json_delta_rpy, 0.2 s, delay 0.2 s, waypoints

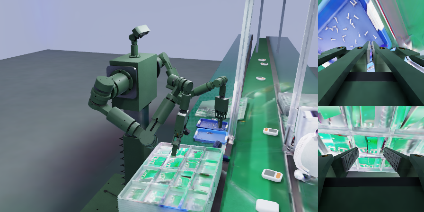R 413 -331 186, -15 -1 -99, 6 -100 0, 64. L 533 390 40, 0 0 -100, 82 -57 0, 3. Base. Head 0 51. Camera 778 -1584 901, -32 88 -34, 94 34 0

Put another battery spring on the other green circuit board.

{"right": {"position": {"x": -0.1, "y": -0.3, "z": 0.1}, "rotation": {"roll": 0.0, "pitch": 0.0, "yaw": 0.1}, "grip": 0.74}, "left": {"position": {"x": 1.1, "y": -0.7, "z": 13.4}, "grip": 0.00}, "base": {"forward": -0.5, "left": 0.8, "turn_left": 0.0}, "head": {"pan": 0.0, "tilt": -0.9}}
